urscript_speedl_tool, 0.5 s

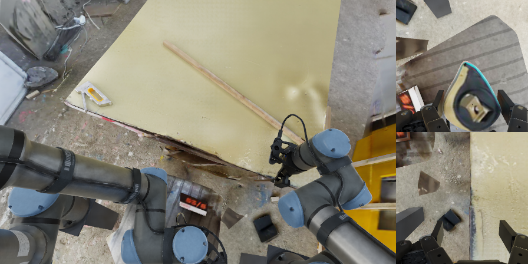R 349 808 236, -9 99 4, 35 0 94, 73. L 55 865 -23, 9 99 -7, -60 0 -80, 68. Camera 1025, 7 90 43, 100 -8 0

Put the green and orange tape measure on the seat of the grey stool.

speedl(in_tool([0.000, 0.000, 0.000, 0.00, 0.00, 0.00]), a=5) # right
rq_move(44) # right
speedl(in_tool([-0.004, 0.014, 0.204, 0.00, 0.00, 0.00]), a=5) # left
rq_move(174) # left
